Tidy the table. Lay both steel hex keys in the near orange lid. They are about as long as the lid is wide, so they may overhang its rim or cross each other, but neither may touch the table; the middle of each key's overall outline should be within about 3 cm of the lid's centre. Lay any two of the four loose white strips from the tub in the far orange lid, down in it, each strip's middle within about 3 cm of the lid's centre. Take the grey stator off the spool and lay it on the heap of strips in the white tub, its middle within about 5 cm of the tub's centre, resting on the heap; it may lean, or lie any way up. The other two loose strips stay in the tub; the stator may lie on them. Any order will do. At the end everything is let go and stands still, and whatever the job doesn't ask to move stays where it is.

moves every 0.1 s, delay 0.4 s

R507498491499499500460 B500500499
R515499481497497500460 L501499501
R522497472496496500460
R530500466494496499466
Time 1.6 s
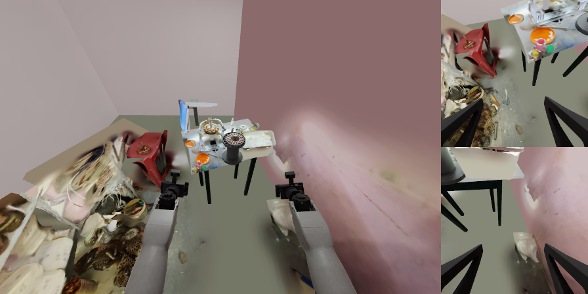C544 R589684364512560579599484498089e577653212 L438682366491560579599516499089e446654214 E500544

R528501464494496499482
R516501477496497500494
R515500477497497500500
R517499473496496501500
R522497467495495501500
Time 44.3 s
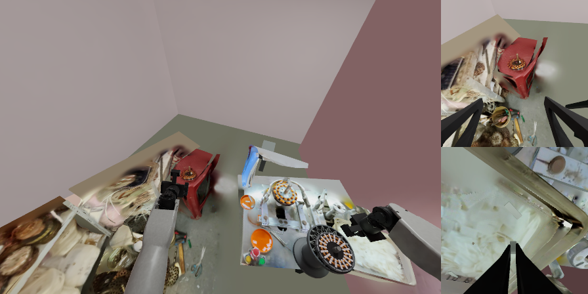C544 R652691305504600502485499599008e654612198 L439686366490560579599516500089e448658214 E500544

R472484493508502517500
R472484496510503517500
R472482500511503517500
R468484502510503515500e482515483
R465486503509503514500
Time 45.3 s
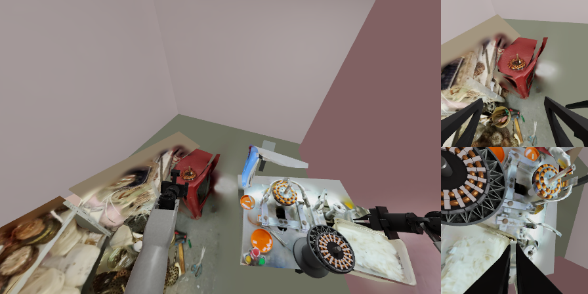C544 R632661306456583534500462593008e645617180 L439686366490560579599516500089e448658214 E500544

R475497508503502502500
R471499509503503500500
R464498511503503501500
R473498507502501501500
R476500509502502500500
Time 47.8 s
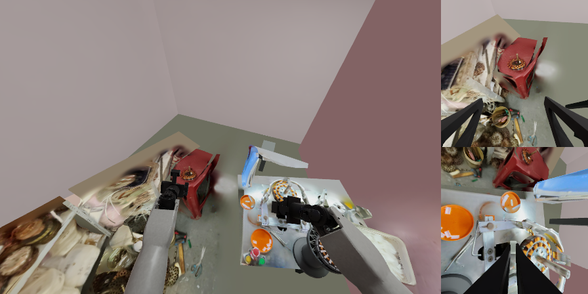C544 R565673327467579551516451586008e620643199 L439686366490560579599516500089e448658214 E500544

R482513518500504495500
R472519519499503495500
R477509514e486507520
R482510515501502497500e487505519
R484516516500503494500
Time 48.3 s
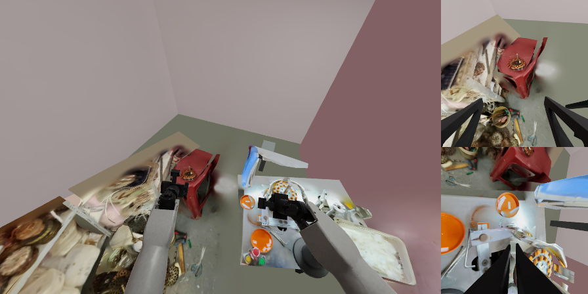C544 R556680334476582552516451586008e614647208 L439686366490560579599516499089e448658214 E500544

R478523518499503492500
R479512512500502497500
R487516508500502495500e477508506
R495526505500503491500e476508504
R494536501499504489500
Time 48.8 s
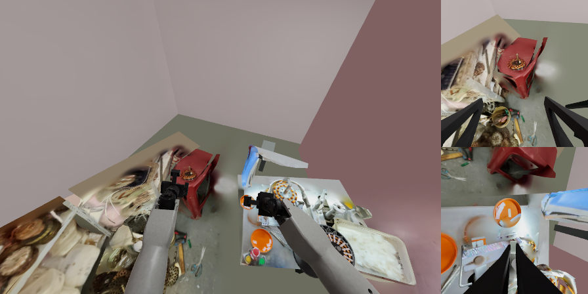C544 R545690340485585551515451586008e606651217 L439686366490560579599516500089e448658214 E500544

R488524498498502494500
R494516505
R501512513e480505501
R505512514502501498500e479505500
R499513507
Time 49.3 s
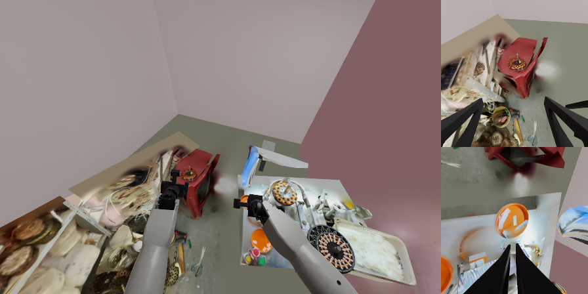C544 R539702342498586550512450586008e596654221 L439686366490560579599516500089e448658214 E500544

R491515499
R496511501
R500508504
R501507505e488502500
R500507505500501499500e487503500
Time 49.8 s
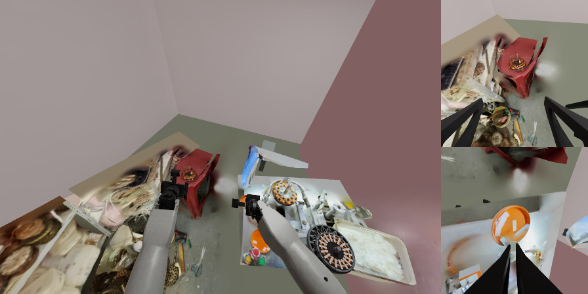C544 R540707346501586552511449585008e589655222 L439686366490560579599516500089e448658214 E500544

R497506503
R494505500
R499502501
hold
hold
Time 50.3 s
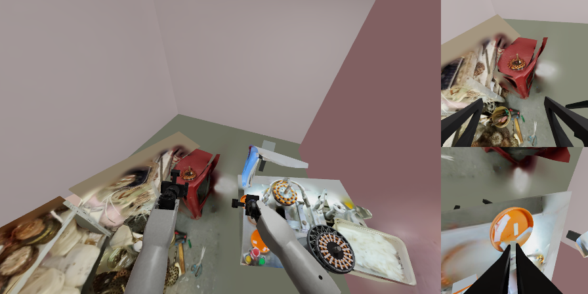C544 R540711348502586552511449585008e585656222 L439686366490560579599516500089e448658214 E500544

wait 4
R502505503
R503508505
R503509505
R500506506
R499504506
R499505505
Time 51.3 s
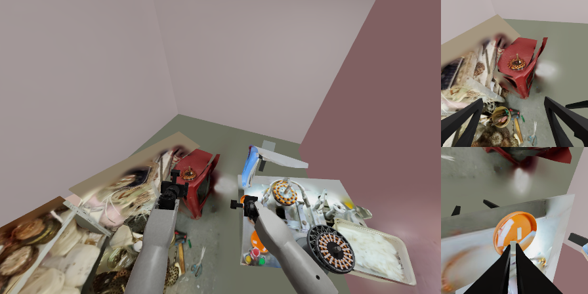C544 R540714348502586551511449585008e584656222 L439686366490560579599516500089e448658214 E500544

R499506504
R499506504
R498503503
R498500502
R498499501500500501514
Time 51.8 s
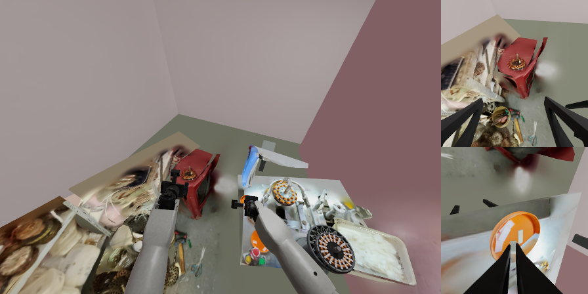C544 R541717350503586551511449585008e583656224 L439686366490560579599516500089e448658214 E500544

R498499501500500501508
hold
hold
hold
hold
